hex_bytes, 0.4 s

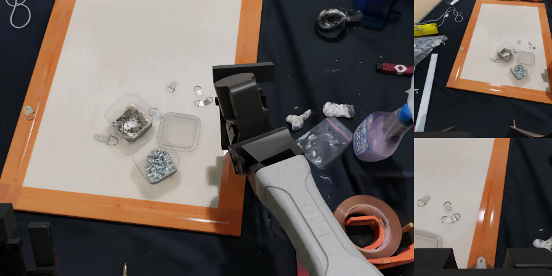R 58 791 376, -3 72 69, 100 -2 7, 16. L -227 609 114, -4 66 75, 100 1 5, 74. Camera 836, 0 91 42, 100 0 0

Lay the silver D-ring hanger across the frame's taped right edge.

7BE81385F7FF8097FFD45800800800800800800000
